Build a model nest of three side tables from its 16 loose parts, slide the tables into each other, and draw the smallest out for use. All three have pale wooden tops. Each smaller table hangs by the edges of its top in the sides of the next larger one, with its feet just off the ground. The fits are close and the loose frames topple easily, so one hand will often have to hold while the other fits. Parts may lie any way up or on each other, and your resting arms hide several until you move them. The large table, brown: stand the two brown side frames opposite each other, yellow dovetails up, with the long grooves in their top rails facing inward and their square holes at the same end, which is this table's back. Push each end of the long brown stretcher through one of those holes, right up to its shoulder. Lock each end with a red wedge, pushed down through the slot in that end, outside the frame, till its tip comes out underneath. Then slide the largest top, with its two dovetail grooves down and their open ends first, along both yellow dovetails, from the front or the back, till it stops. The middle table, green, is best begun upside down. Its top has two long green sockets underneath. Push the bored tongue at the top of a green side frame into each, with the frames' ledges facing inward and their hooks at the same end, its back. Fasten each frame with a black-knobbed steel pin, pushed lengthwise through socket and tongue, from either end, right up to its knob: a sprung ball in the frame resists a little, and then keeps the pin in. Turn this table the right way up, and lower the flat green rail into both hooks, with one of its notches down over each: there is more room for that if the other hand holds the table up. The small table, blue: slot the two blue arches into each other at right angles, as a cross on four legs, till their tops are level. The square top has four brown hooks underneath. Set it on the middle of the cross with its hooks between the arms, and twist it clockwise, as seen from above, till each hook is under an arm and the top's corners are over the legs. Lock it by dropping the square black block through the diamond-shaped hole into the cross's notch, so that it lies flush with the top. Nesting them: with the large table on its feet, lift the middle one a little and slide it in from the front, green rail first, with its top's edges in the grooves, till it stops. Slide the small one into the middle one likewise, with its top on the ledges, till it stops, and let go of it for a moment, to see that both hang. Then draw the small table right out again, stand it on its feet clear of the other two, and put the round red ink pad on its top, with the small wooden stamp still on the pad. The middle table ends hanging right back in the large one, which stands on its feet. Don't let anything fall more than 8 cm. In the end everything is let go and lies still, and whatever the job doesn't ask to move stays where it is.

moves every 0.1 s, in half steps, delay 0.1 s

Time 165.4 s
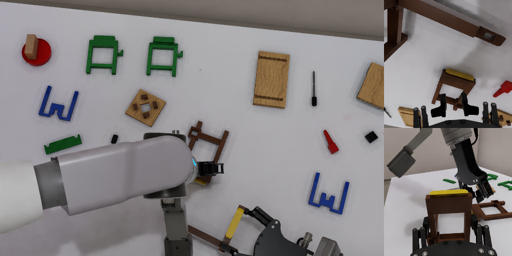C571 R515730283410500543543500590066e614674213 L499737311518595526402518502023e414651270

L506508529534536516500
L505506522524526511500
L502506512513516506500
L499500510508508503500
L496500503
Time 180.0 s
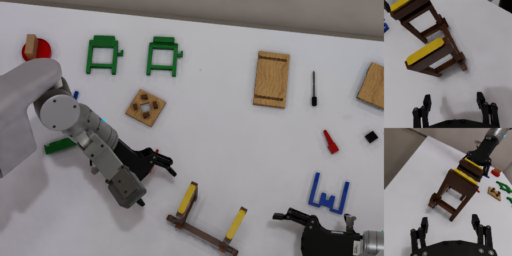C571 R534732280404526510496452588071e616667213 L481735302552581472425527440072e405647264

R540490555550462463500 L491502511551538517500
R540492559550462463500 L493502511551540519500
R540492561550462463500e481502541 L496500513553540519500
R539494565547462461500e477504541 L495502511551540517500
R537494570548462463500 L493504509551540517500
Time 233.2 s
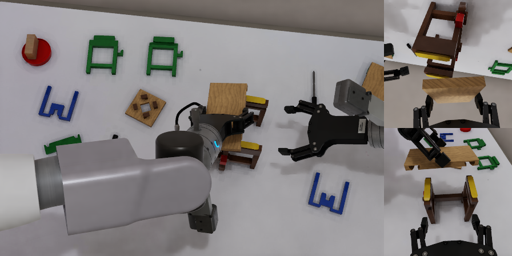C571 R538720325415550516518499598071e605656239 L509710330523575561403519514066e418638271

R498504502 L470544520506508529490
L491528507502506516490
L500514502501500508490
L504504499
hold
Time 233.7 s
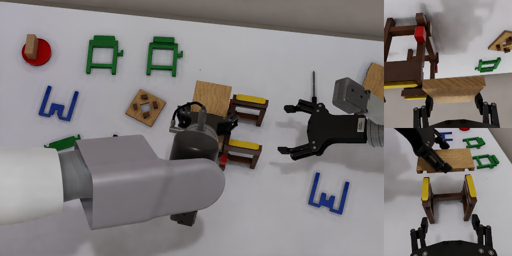C571 R538721326415550516518500598071e604656240 L504718333512577563402500518066e423637274

hold
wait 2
R494504501 L500504502498498498490
R490506501 L503506504498496498490
R486508504500498500500 L504502503
R485510506 L504498499
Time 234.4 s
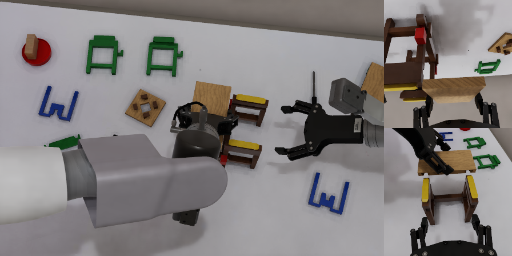C571 R537722326415550516518500598071e603656240 L504719334511577563401500517066e424638274

R481510509500498500500 L504498499
R483510508 L504498499
R485508506 L506498499
R489506506500498500500 L504498499
R492504503 L504498499
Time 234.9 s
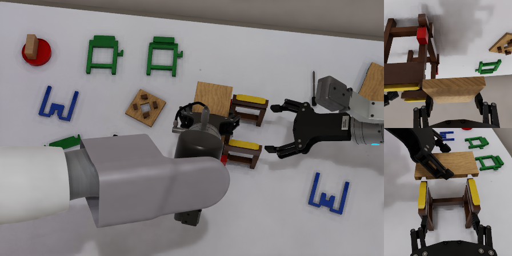C571 R533724327415550514517501599071e600658243 L505719334511577563401500516066e425638274

R496502503 L504498499
L506498499
L506498499
L506498499
L508498499
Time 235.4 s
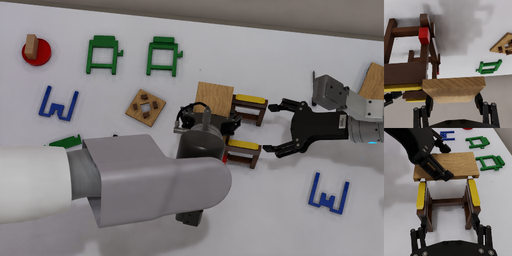C571 R532725328415550514516501599071e599659244 L505719334510577563401500516066e426638275

L512498498
L516498498
L518500496
L519500493
L523500493
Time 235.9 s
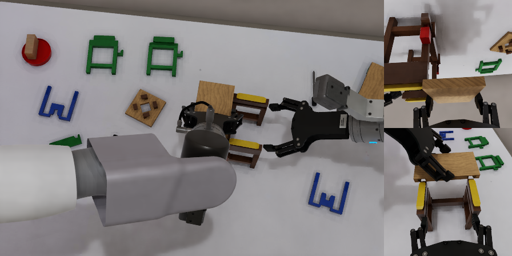C571 R532725328415550514517501599072e599659244 L506719334509577563401499515066e427638275

R496500499 L525500491
R496500497 L531500490
R494500497 L539500487e525492507
R493498495 L544500484497506496490e529492506
R489498495 L548500482497508496490
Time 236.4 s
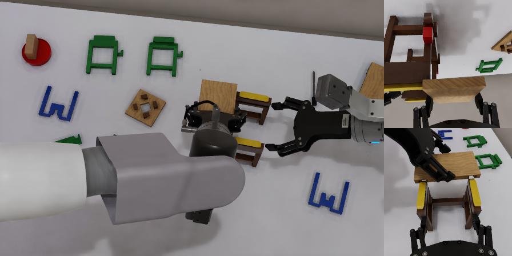C571 R534725329415551515518500598072e600658244 L508719335507577564401498513066e430638276

R485498494 L554502479497508496490
R483498492 L557502476497508494490
R481498490 L563502473497510494490
R479498491 L569502471497510492490
R476498489 L572502468495512493490
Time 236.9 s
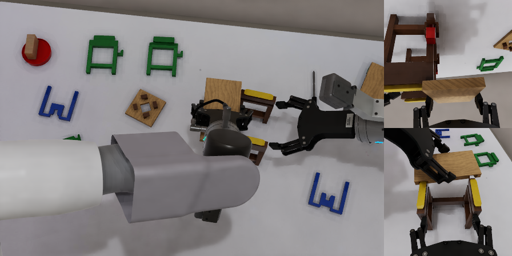C571 R536725329416551517519500598073e600658243 L510719336504576565401496510066e435637277

R474498487498494502500 L576502466495514493490
R472498488498494502500 L576502466495514493490e537492505
R470496486498494502500 L576504466495514491490e537490505
R468496486498494502500 L574504466497514490490
R466496486499492504500 L574506464497514490490
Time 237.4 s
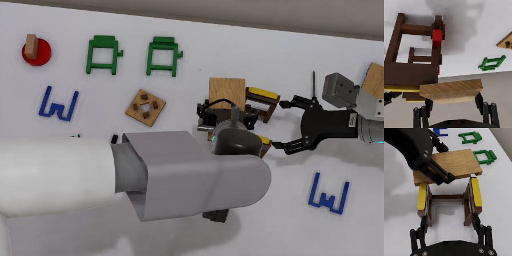C571 R537726329416552517520500598073e600658243 L513718336503576565401496510067e438636278

R466494488499492504500 L564506467495514493490
R500500500500500500500 L500500500500500500490
R500500500 L500500500
R494500499 L506502497
L510498499
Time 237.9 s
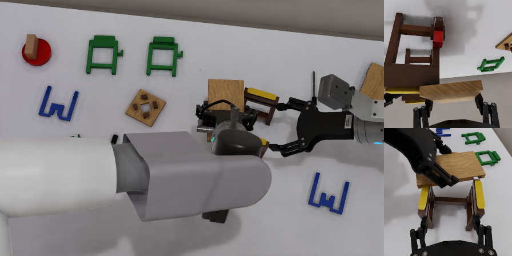C571 R535726329416552516519501598072e600658243 L512719336502576564400495508067e438636278

L508498499
L508498497
L508498497500504498490
L506498497
L504500497502506498490
L504500497504508497490
L502498498502508498490
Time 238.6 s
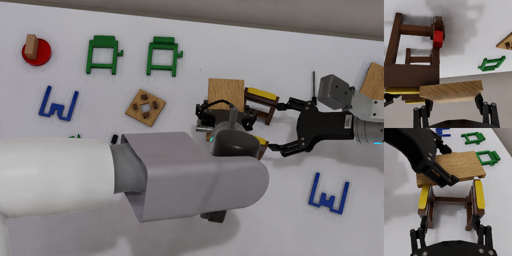C571 R535726329416552516519501598072e600658243 L512719336503576565401495510067e437636277

L501498496502508498490e494484497
L502498498502508498490e496484497
L502496498502508500490
L502496498504506499490
L502496498504506497490
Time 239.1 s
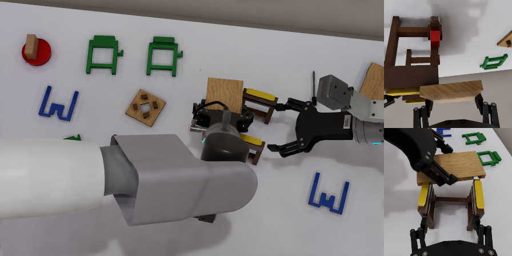C571 R535726328416551515519501598072e600659243 L511719336507574566401496515067e435634277

L502498498502508498490
L500498498502508498490
L500498498502506498490
hold
hold
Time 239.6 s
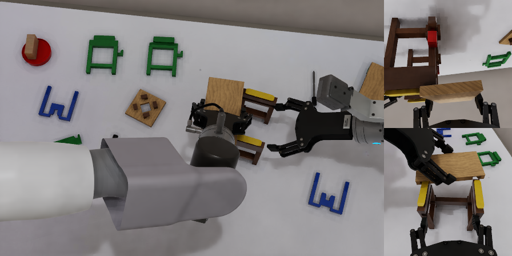C571 R535726328416551515519501598072e600659243 L510719336511573567402497520067e433633276

hold
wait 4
R504500499 L502498500500502500490
R506500499
R508500499 L502500502500504500490
R510498499500504500500 L502500502502508500490
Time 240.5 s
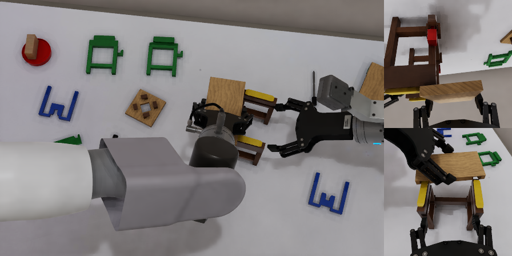C571 R535726328416551515518501598072e600658243 L511719335513573567402497522067e432633276

R508498499500506500500 L500500502502506500490
R504498499500506500500 L502502500500506500490
R500498500500506500500 L504502501500506500490
R502498500500508500500 L502502502500506502490
R502498498500508500500 L500500502500506502490
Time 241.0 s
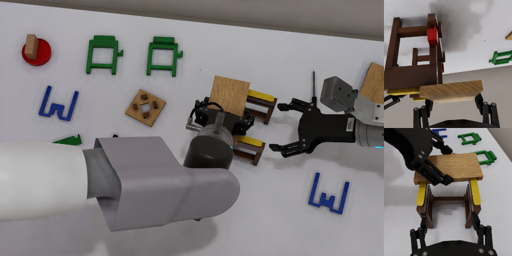C571 R536725328416551520523500597072e602658241 L512719336517572567404497528066e431633275

R502500498500506502500 L500500502500506500490
R500500498 L500500502500506500490
R500502498500504500500 L502500502500506500490
hold
L500500502500504500490
